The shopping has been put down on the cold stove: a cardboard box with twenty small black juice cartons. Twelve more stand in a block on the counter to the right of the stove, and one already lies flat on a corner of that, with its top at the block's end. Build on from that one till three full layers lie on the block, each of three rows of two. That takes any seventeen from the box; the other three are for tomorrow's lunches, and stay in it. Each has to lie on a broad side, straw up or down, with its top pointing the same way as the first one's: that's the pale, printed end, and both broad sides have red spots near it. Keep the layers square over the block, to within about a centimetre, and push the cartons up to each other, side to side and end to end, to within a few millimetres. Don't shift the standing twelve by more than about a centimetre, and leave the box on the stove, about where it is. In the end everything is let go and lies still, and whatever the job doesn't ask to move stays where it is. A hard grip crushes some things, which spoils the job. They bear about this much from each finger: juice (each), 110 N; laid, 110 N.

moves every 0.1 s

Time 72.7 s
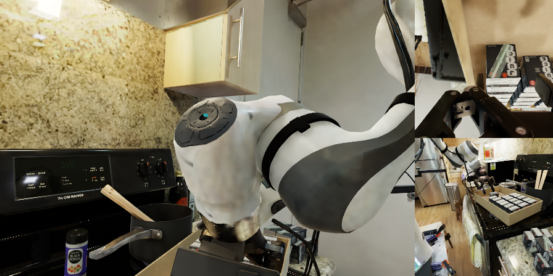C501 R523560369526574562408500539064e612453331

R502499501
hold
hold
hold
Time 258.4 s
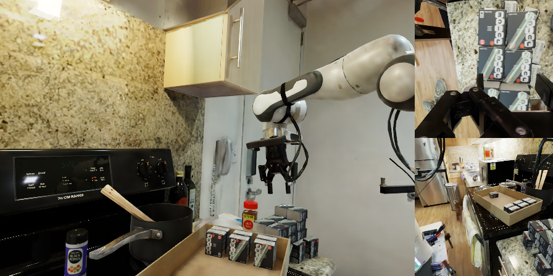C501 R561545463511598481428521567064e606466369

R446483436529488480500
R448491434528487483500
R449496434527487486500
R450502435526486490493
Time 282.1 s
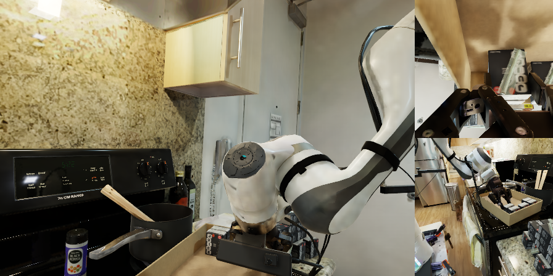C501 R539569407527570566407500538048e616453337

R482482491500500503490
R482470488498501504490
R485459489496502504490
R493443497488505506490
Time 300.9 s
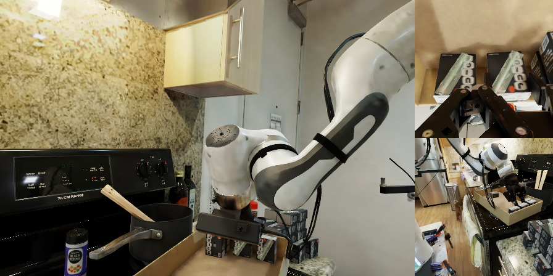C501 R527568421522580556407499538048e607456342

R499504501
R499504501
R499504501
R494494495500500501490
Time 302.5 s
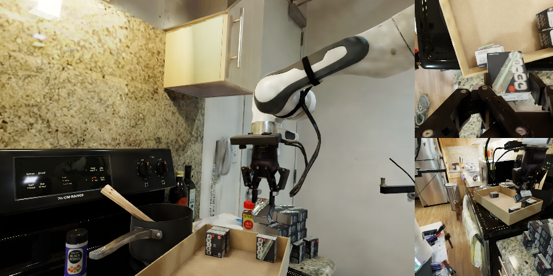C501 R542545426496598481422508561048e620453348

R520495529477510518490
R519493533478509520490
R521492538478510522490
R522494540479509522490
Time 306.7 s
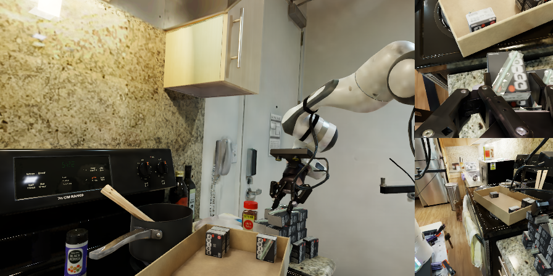C501 R559555447457575450431508572048e612464370

R499505512
R499505512
R499505510
R500503507
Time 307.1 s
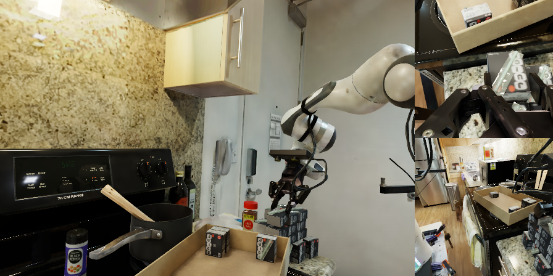C501 R559556449457576451430507571048e611465371

R500501502
hold
R500498499
R501498499
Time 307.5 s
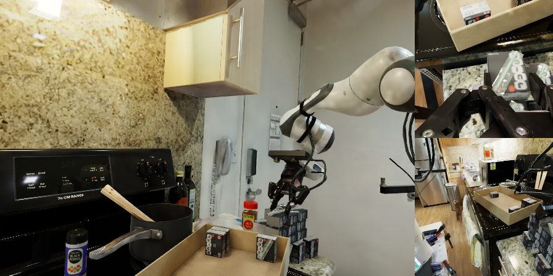C501 R559556450458576450429507571048e610466373

R501498499
R501498498
R500499498
R500499498
R500499498
R500499498
R500499498500500500516
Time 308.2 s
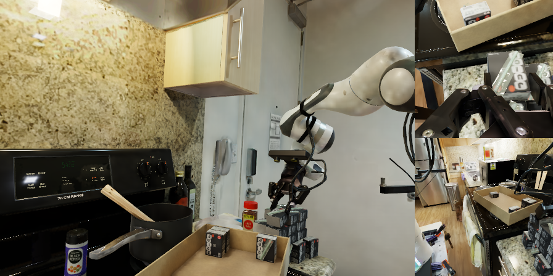C501 R559556450458576450429507571048e610466373

R500499498500500500516
R500499498500500500516
R501500499499500500507
R501501498
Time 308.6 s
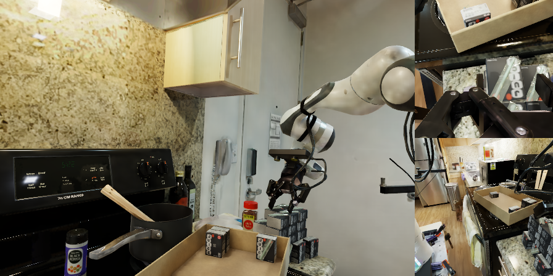C501 R559555450457575450429507570064e610466372

R501502499
R500503499
R500503500
R500503500
R501503500
R501503500
R500493501501500500500
R500483501
R500476501
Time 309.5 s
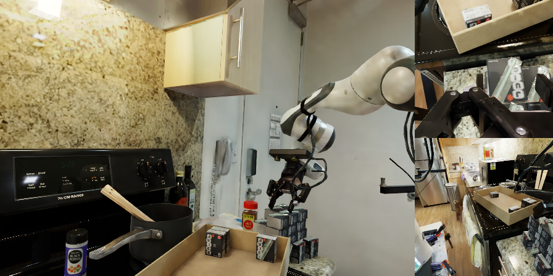C501 R559554450457575450429507570064e611466372

R500469501
R501467497504500497500
R502468492506499493500
R497469483514496484500
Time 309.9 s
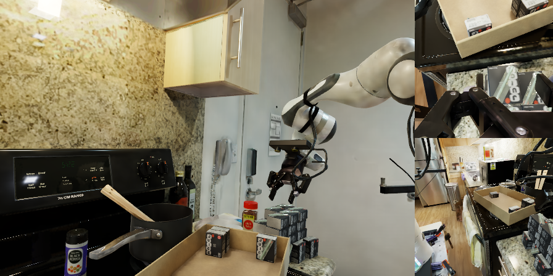C501 R559548449458576451429506570064e612464370

R490470476522494477500
R479478465532491470500
R473484454538488467500
R469495442541485467500
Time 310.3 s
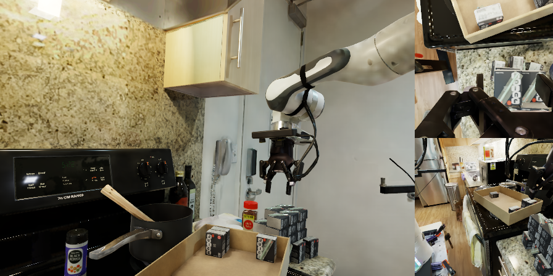C501 R554540441493597475425511565064e617456355

R468504436542483469500
R470516435541482474500
R472524437540481477500
R476532443539481482500
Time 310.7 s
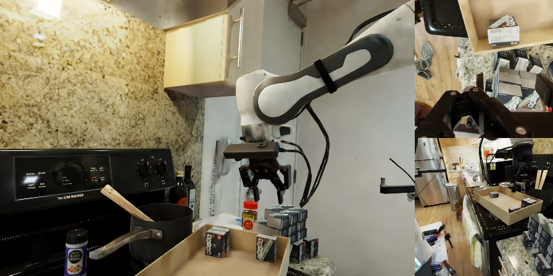C501 R544544421525595519417511555064e623452342

R478537448538481485500
R485541462535482490500
R491542475533483493500
R497534490524487496500
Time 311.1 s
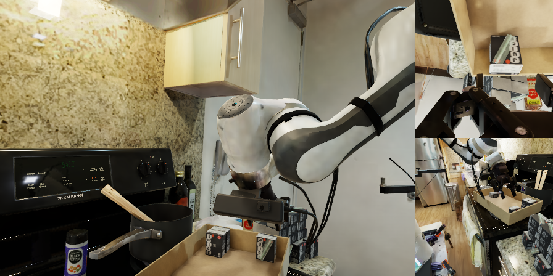C501 R539555409531577557410504543064e622451337

R500526500516491498500
R498515504508494500500
R496506504503496501500
R494502502501496502500
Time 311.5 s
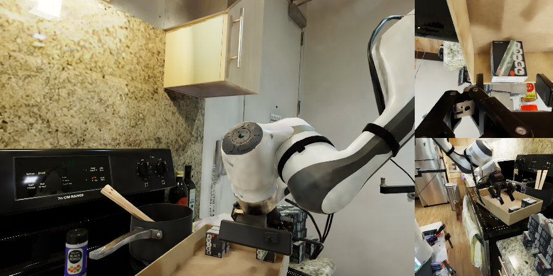C501 R541560409530570565408502540064e620452336

R494501501500497502500
R494501501500497502500
R495501501500497501500
R496501501
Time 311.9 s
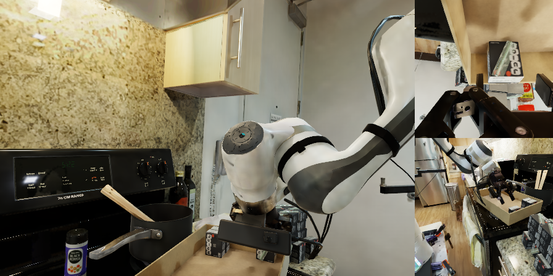C501 R539560409528570566408501539064e620452337

R498502501
hold
hold
hold
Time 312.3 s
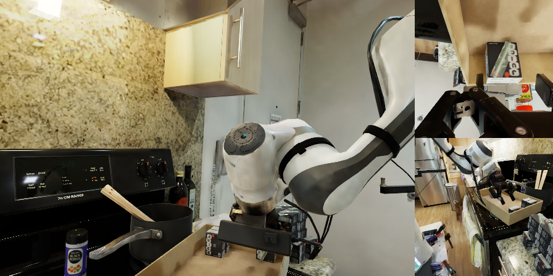C501 R539560410527570566407500538064e620452337

hold
hold
hold
hold
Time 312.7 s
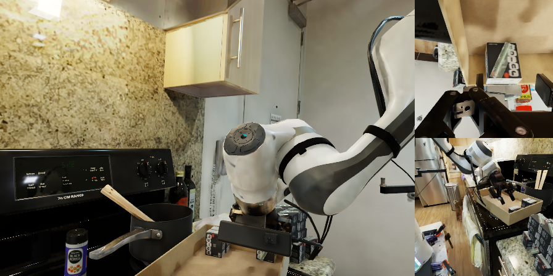C501 R539561409527570566407500537064e620452337

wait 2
R501505501
R501511503
R501517505
R500520507
R500520508
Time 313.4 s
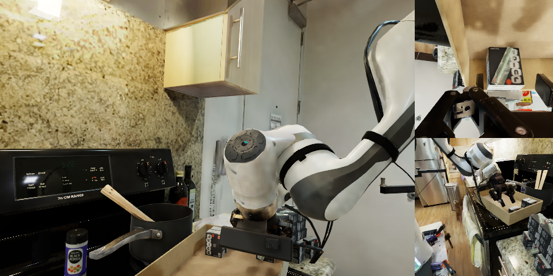C501 R540564410527570566407501537064e618452337

R500518509
R501513509
R501509509
R500506507
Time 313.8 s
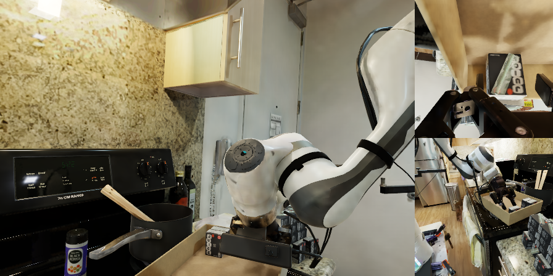C501 R540567412527570566407502537064e616453338

R500504505
R499503503
R499503502
R499503502
R499503502
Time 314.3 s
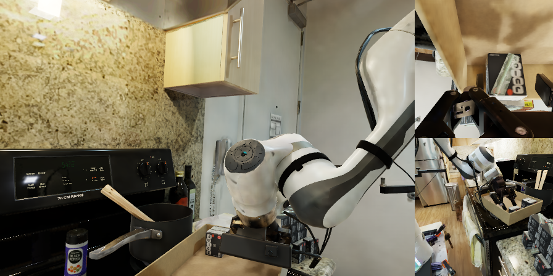C501 R540568413527570566407501537064e616453339

R499503502
R499502501
hold
hold
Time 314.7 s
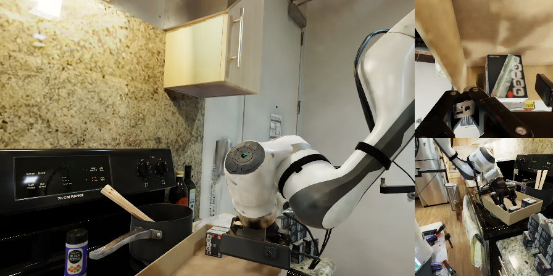C501 R540569414527570566407501538064e615453339

hold
hold
hold
hold
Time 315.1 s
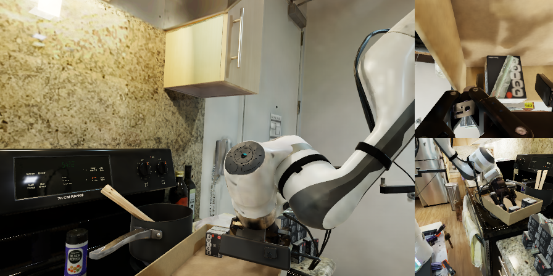C501 R540569413527570566407500537064e615453339

hold
R501499504
R501500507
R502501510
R502502510
R503504512
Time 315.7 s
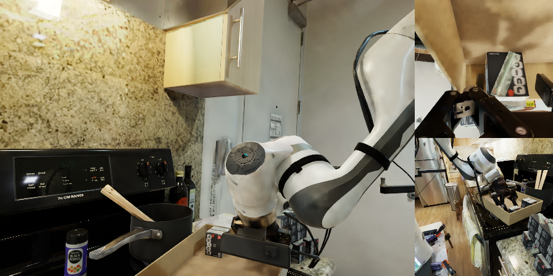C501 R541568415527570566407500538064e615453339

R504504513
R503504511
R502503508
R500502503
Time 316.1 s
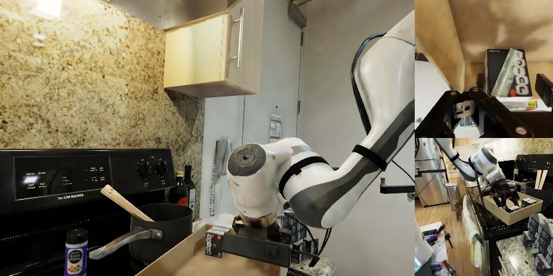C501 R542569418527570566408500538064e615453340

hold
R499500499
R498500498
R498500498499499500473
R498500498499499500473
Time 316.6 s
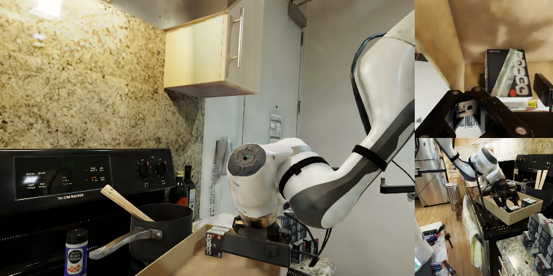C501 R542569418527570566408500538056e615453340

R498500498499499500477
R499500498499499500486
R499500498499499500488
R499500498499499500488
R499500498499499500488
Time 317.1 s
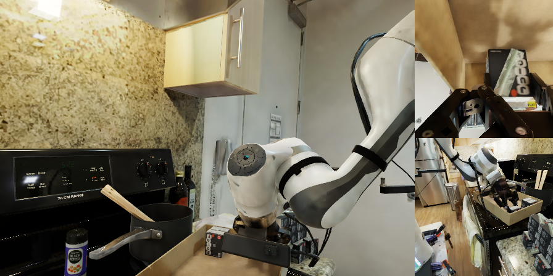C501 R542569418527570566407500538049e615453340

hold
hold
hold
hold
